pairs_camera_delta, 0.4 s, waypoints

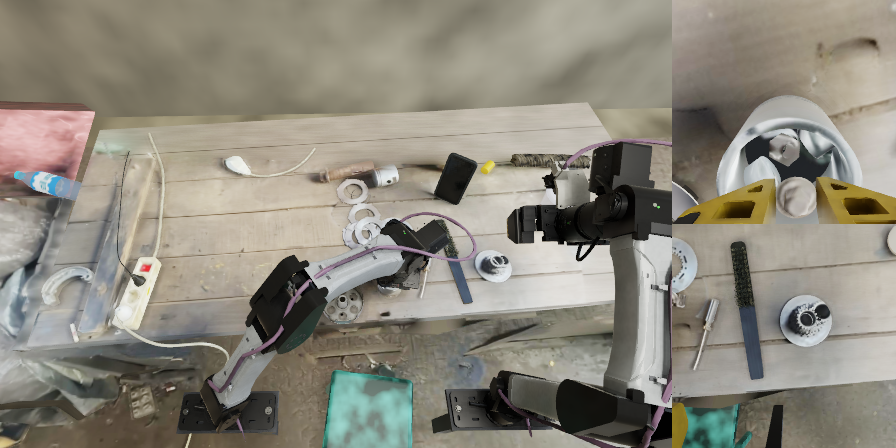R 384 8 682, 1 9 100, 100 -1 -1, 94. L 139 133 895, 5 34 94, 98 15 -10, 17. Camera 898, -1 -53 -85

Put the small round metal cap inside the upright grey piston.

R: position x=+0 y=+0 z=+0 rotation rx=+0.1 ry=+0.0 rz=+0.0 | L: position x=+1 y=+0 z=+1 rotation rx=+0.5 ry=-0.3 rz=-0.3 grip=+15
